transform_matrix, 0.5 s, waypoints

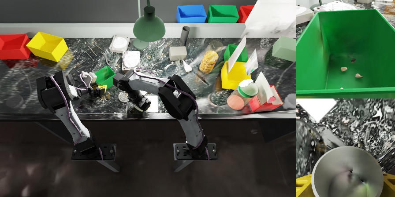R 244 20 45, 6 -21 -98, -66 -75 12, 58. L 386 256 42, 62 -73 -29, -76 -65 -1, 80. Camera -181 -16 890, 48 0 -88, 0 -100 0
right matrix: 0.752 -0.656 0.060 0.244 -0.634 -0.746 -0.206 0.020 0.180 0.117 -0.977 0.045; gripper: 0.058
left matrix: 0.186 -0.762 0.621 0.386 -0.228 -0.648 -0.727 0.256 0.956 -0.006 -0.294 0.042; gripper: 0.080

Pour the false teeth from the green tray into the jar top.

right matrix: 0.631 -0.705 0.324 0.279 -0.585 -0.706 -0.398 -0.049 0.509 0.061 -0.859 0.061; gripper: 0.017
left matrix: 0.182 -0.772 0.609 0.386 -0.233 -0.635 -0.736 0.256 0.955 -0.008 -0.295 0.042; gripper: 0.039
